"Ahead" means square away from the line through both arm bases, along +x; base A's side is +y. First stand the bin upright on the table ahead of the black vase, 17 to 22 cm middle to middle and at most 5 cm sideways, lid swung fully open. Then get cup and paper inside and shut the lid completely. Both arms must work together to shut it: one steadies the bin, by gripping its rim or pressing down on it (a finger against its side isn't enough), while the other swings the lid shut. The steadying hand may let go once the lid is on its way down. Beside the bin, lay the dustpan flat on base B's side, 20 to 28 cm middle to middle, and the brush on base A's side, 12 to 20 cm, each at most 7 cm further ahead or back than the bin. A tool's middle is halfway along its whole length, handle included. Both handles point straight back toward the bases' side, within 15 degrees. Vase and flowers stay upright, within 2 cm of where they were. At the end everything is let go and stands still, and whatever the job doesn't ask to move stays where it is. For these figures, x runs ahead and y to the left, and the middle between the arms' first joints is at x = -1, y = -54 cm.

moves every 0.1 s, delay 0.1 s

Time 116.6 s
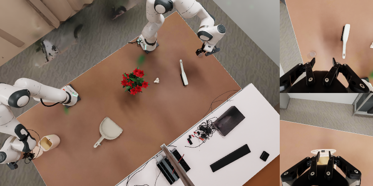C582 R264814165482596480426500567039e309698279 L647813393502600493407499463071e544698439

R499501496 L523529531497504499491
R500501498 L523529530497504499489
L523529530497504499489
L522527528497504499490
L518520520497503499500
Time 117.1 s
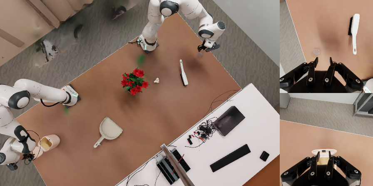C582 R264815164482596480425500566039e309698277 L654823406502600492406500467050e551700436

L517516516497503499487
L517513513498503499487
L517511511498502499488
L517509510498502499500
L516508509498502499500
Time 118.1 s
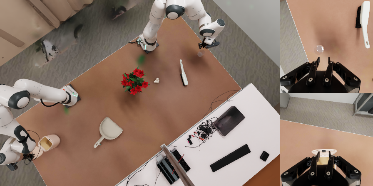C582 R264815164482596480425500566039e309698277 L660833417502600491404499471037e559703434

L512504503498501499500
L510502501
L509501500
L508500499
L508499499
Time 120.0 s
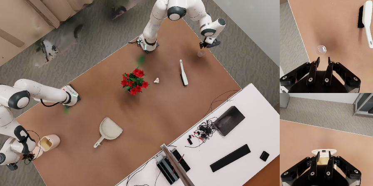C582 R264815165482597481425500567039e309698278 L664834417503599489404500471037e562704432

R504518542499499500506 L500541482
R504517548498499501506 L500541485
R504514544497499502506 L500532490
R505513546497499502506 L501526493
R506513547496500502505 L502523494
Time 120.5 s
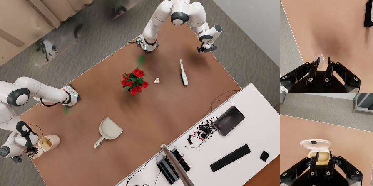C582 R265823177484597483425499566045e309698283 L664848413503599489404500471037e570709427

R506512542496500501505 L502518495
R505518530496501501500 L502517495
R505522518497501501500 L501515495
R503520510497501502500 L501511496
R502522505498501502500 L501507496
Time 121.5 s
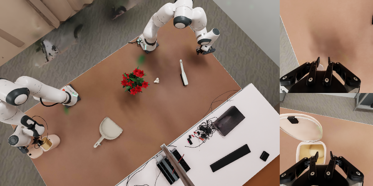C582 R267835188484597481424500565050e308698284 L664857412503599490404500471037e575713424

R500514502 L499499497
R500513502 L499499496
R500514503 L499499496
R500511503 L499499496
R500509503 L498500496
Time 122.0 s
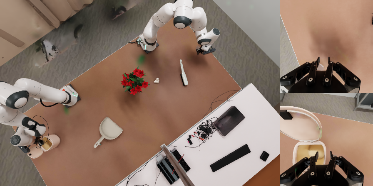C582 R266839188484597481424500565050e308698280 L665857412503599490404500471037e575713424

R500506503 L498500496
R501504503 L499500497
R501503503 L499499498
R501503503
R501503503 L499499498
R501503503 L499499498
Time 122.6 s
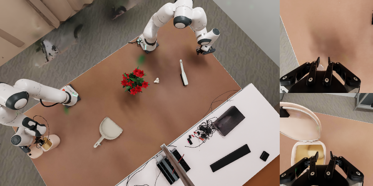C582 R266840188483597481424500565050e307698278 L665857411503599490404500472037e575713424

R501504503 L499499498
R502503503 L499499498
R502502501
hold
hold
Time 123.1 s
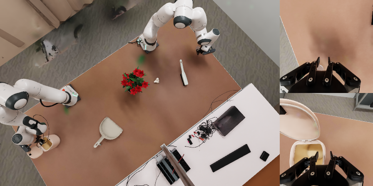C582 R266841189483596480425500566050e307698279 L664857411503599489404500472037e575713424

hold
hold
L499486500
L499473500
L497460506
L492451513
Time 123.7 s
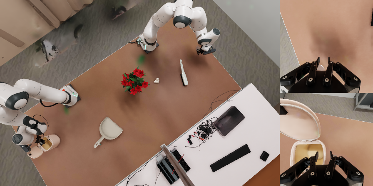C582 R266841189482596480425500566050e307698279 L666855410504599488404500472037e574712425

L485456528
L480465538
L475477541
L476488532502501502500
L476492527502502502500
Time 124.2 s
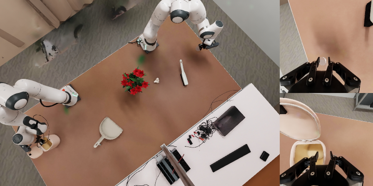C582 R266841189482596480425500566050e307698278 L666842419505599487405501470037e567707430

L478493523502502502500
L480493522503502502500
L482492521503503502500
L482491519502503502500
L483492517502503502500
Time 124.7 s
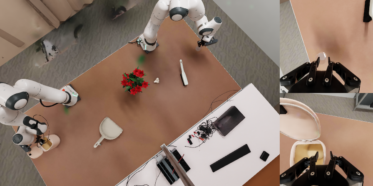C582 R266841189482596480425500566050e307698278 L663841426505599487405501470037e565705433

L483492516502502502500
L483492515502502502500
L483492515502502502500
L483493513502503502500
L484494511502503502500
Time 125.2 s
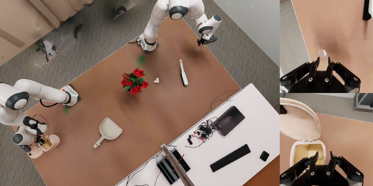C582 R266841189482596480425500566050e307698278 L662840429505599487405501470037e563704435

L485494508502503502500
L485495507502502502500
L486495506502502502500
L486495506502502502500
L486495506502502502500
L486495506502502502500
L486495506502502502500
L488495505
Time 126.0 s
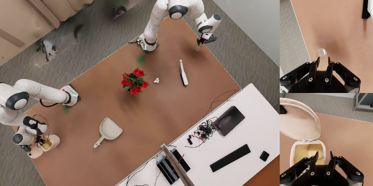C582 R266841189482596480425500566050e307698278 L660840431504599488404500471037e562704435

L492495503
L495497500
L499499499
hold
L502502499
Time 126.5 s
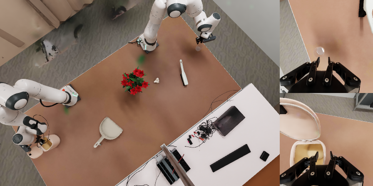C582 R266841189482596480425500566050e307698278 L657838432503599488404500473037e559703437

L502502499
L502502499
L502502499
L502502499
L502502499
L502502498
L502502498
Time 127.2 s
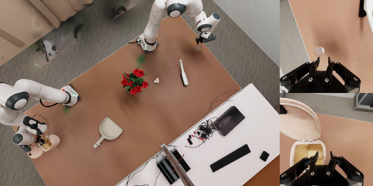C582 R266841189482596480425500566050e307698278 L657838432503599488404500472037e560703437

L505515493
L507526490
L508529490
L510535490
L511536491
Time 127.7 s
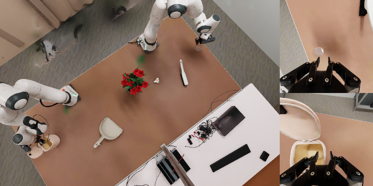C582 R266841189482596480425500566050e307698278 L657842431502599490404499473037e562704435

L512532492
L512529494
L512525495
L513522496
L513520496
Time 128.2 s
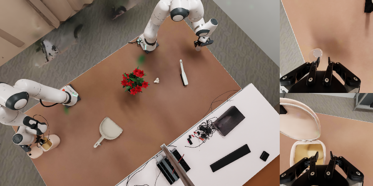C582 R266841189482596480425500566050e307698278 L656850429501600490404499472037e567706433

L513517497
L513517497
L514517497
L514518497
L514517497
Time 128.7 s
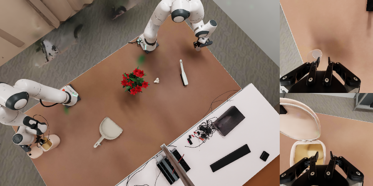C582 R266841189482596480425500566050e307698278 L656852429501600490404499472037e569707432

L514515498
L514513499
L514512499
L513511499
L511510500
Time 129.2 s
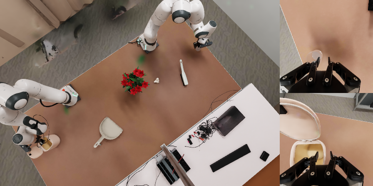C582 R266841189482596480425500566050e307698278 L657854428502599490404499472037e570708431

L510508499
L509507499
L509506499
L508506499
L508506499
L508506498
L508507498
L507507498
L507507499
L507507499
L507506499
L507506499
L507506499
L507506499
L507506499
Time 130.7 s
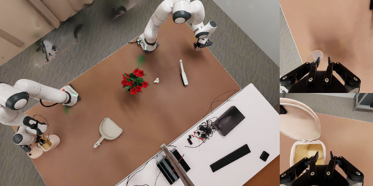C582 R266841189482596480425500566050e307698278 L658855428502599490404499472037e571709430

L507506499
L505505499
L504503499
L502501499
hold
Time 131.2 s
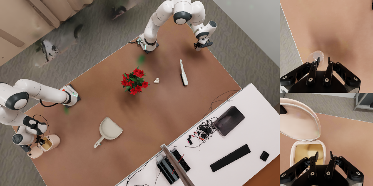C582 R266841189482596480425500566050e307698278 L659857428503599489404499472037e573710430

hold
hold
hold
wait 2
R500500500500500500460 L500500500500500500462
R500500500500500500460 L500500500500500500462
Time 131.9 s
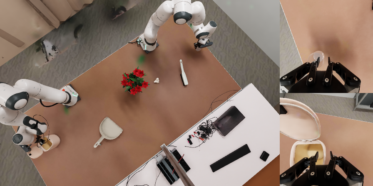C582 R266841189482596480425500566050e307698278 L660857428503599489404500472036e573710430

R500500500500500500460 L500500500500500500465
R500500500500500500466 L500500500500500500481
R500500500500500500482 L500500500500500500493
R500500500500500500490 L500500500500500500494
R500500500500500500492 L500500500500500500494
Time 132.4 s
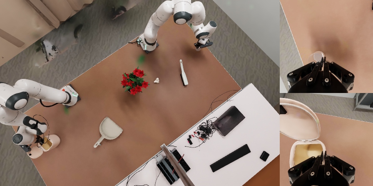C582 R266841189482596480425500566009e307698279 L660857428503599489404500472006e573710430

R500500500500500500492
R500500500500500500492
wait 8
R497477495 L498485498
R494453489 L497469495
R495431484 L495455493
R499416480499498499492 L490443492
R519417480499491498492 L484437490
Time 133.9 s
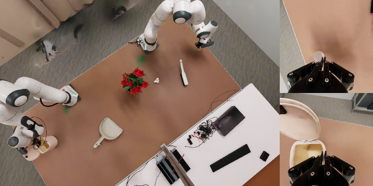C582 R263831186481596481425498567009e308698284 L662852427504599488404501472006e570708431

R537425480499485498492 L480436489
R551450484500481497492 L477445488501501502494
R557471487500480497492 L474454487502502502494
R557487491501480497492 L472463488502502502494
R540495495501485497492 L475476493502501502494
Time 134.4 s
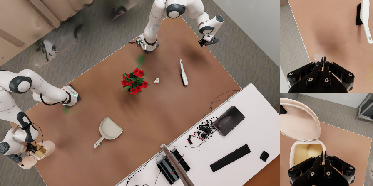C582 R275809178483596477415498553009e310698299 L660832421504599487404500474006e558702436

R540499497501485497492 L473480490502502502494
R543499498501484497492 L471481488503503503494
R551500497501482497492 L469479484503503503494
R542499499500486497492 L473482487503502502494
R544499499500485497492 L472483486503503502494
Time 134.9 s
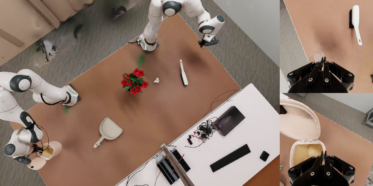C582 R291809175488596475406497535009e309698299 L656825415502599486403499478006e552700438

R545498499500484497492 L470485485503504502494
R551498498500481497492 L467486481503504502494
R541498499499486496492 L471488487503503502494
R543498500499485496492 L470490486503503502494
R544499500499484497492 L469491485503504502494
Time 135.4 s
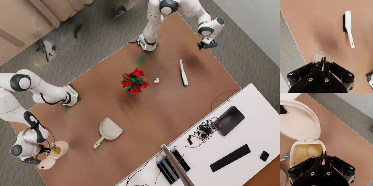C582 R303810173492596475402497520009e309698298 L651822407500599485402497483006e548699439

R551499500499481497492 L467492482503505502494
R556500501499480497492 L466492479503505502494
R557500502499480497492 L466492478503505502494
R556501503500480497492 L466492479503505502494
R555501505500480497492 L466492479503505502494
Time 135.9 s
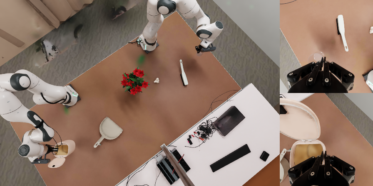C582 R320810173498596474400497498009e308698297 L645821398497599485401495490006e546699438

R554502507500480497492 L466492480504505502494
R554502508500480497492 L466492480503505502494
R554503509500480497492 L467492480503505502494
R554503511500480497492 L467492481503505502494
R554504511500480497492 L467492481503505502494
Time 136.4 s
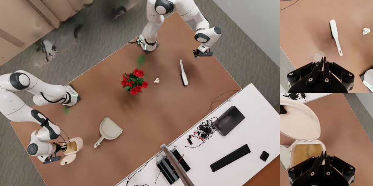C582 R339810175505597474403498474009e307698296 L637820387494599486400493498006e544698438

R539504508500485497492 L473493489503503501494
R538504509500485497492 L474493488503503501494
R540504511501485498492 L473493487503503501494
R547505513501482498492 L470492484503504502494
R539504511501486498492 L474492489503503501494
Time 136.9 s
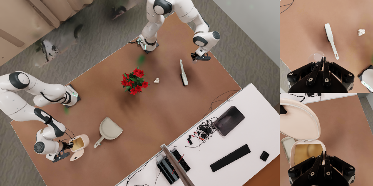C582 R355811180510596476411498454009e307698295 L631820377491599487401492506006e543698436

R540505512501486497492 L475492487502503501494
R542504512501485497492 L475491486502503502494
R547504515501483498492 L473491483502503502494
R539504512500486498492 L476491487502502502494
R541503513500486498492 L477490484502502502494
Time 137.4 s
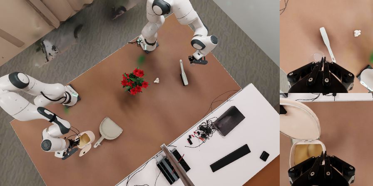C582 R367812185514597478420498441009e307698293 L625820371489599488401491512006e542698435

R542503514501484498492 L477489483502502502494
R547503517501483498492 L476489480502503502494
R540503513501486498492 L479490483501502502494
R541502513501486498492 L478491482501502503494
R543503514501485498492 L478492481502502503494
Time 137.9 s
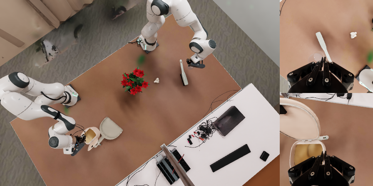C582 R381813192518597481432498427009e309698291 L619818362488599489402490518006e542698434

R547503517501483498492 L477492479502503503494
R541502513501486498492 L481493482502502502494
R542502514501486498492 L481494481502502503494
R544502514501485498492 L481495480502502503494
R549503517502483498492 L480496477503502503494
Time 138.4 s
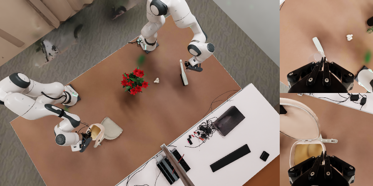C582 R394813199521597484446498416009e312697288 L613816355486598490404489524006e541698433

R542503514502486498492 L484498481503502503494
R543504514502486499492 L483498480503502503494
R545504514501485499492 L483499479503502503494
R549503516502483499492 L482498476503503503494
R542503513502486498492 L484498481503502503494
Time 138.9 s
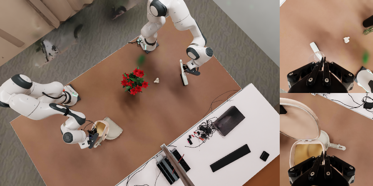C582 R407814204523597488460498408009e316697285 L608816348484598491405487529006e542699431

R544503514502486498492 L484498480503502503494
R545504514502485499492 L483498479503502503494
R550504517502483499492 L482497477504502503494
R543503514502486499492 L484498481504501503494
R544504514503486499492 L484498480504502502494
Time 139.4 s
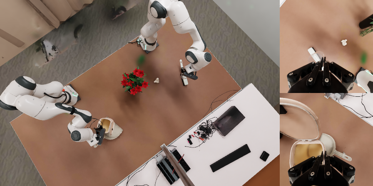C582 R421815210525596492477498403009e323698282 L602815340482598492407486535006e543699427

R545504514503485499492 L484498479503502502494
R549504516503483500492 L482497477503503502494
R542503514503486500492 L485497481503502502494
R545504515503486500492 L485497480504502503494
R547504515504485499492 L484497479504502503494
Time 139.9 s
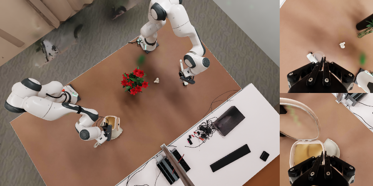C582 R435815215526596496494497400009e331699278 L597814331480598494410484541006e544700424

R551504516504483499492 L483497477504502503494
R543504513504486499492 L485498481504501502494
R546504512503486500492 L485498480504502502494
R548505512503485500492 L484498480504502502494
R553504514503483500492 L483497478504503502494
